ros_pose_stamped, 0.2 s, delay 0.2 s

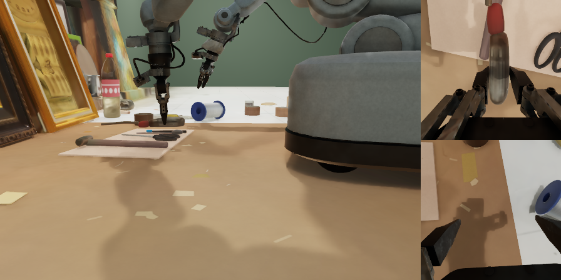R 457 -400 156, 34 5 -94, 14 -99 0, 101. L 397 82 83, -4 -2 -100, 40 -92 0, 27. Camera -32 979 215, 30 -93 -19, -95 -31 0
right_pose: {position: {x: 0.4570, y: -0.4001, z: 0.1563}, orientation: {x: -0.982, y: -0.071, z: -0.174, w: 0.015}}
right_gripper: {position: 0.1010}
left_pose: {position: {x: 0.3973, y: 0.0816, z: 0.0831}, orientation: {x: 0.979, y: 0.203, z: -0.022, w: 0.005}}
left_gripper: {position: 0.0271}

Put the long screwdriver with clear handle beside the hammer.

right_pose: {position: {x: 0.4572, y: -0.4103, z: 0.1559}, orientation: {x: -0.982, y: -0.071, z: -0.174, w: 0.012}}
right_gripper: {position: 0.1014}
left_pose: {position: {x: 0.4399, y: 0.0547, z: 0.0692}, orientation: {x: 0.993, y: 0.112, z: -0.018, w: -0.001}}
left_gripper: {position: 0.0000}
